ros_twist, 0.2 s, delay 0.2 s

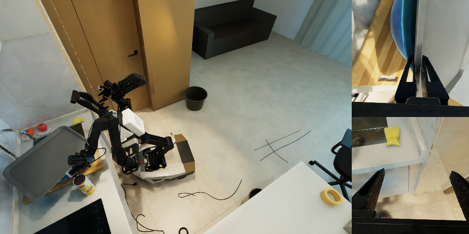R 139 -330 144, 90 0 -44, 1 -100 1, 93. L 267 331 184, 71 -31 -63, 46 -47 75, 5. Camera -227 1002 1223, -18 -64 -75, -96 27 0

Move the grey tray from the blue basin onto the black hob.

right_twist: {linear: {x: 0.000, y: 0.000, z: 0.000}, angular: {x: 0.00, y: 0.00, z: 0.00}}
right_gripper: {position: 0.093}
left_twist: {linear: {x: -0.064, y: 0.105, z: 0.051}, angular: {x: 0.00, y: -0.02, z: 0.30}}
left_gripper: {position: 0.000}
